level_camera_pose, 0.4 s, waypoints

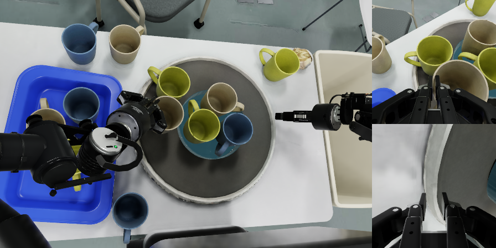R 514 816 228, -43 88 20, -90 -41 -14, 25. L 95 708 211, 44 71 55, 79 -3 -61, 7. Camera 874, 24 95 22, 97 -24 0
R628704307457588520410459486025 L524677303544571555579497439007

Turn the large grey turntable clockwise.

R626709306458588520409460487021 L524678302544571555580497440000
